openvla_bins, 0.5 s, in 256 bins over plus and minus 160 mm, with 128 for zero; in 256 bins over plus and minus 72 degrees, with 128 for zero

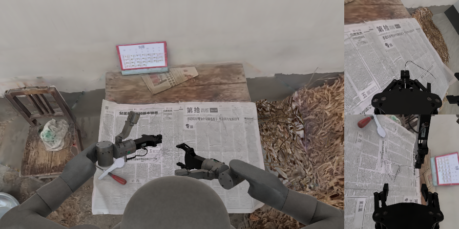R 32 164 1126, -67 -17 72, -3 -96 -26, 69. L -54 96 1199, 75 -20 63, 66 23 -72, 1. Camera 1293, -1 -44 -90

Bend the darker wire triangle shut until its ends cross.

112 123 147 128 128 128 255 128 128 128 128 128 128 0
